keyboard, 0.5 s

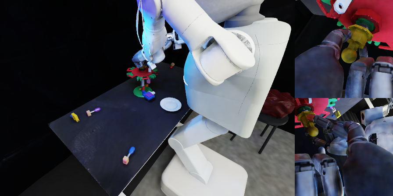R 46 318 873, -47 79 -38, 76 15 -63, 60, tips -54 -59 203, -53 -133 204, -26 -75 100, -5 -78 93, 13 -85 83. L -35 397 879, 7 87 50, -99 -1 17, 29, tips -43 78 196, -44 117 198, -25 77 99, -4 79 94, 15 84 84. Camera 622, 0 62 79, 100 0 0

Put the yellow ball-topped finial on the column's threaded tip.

R> z3 L> a1 s1 e19 x29
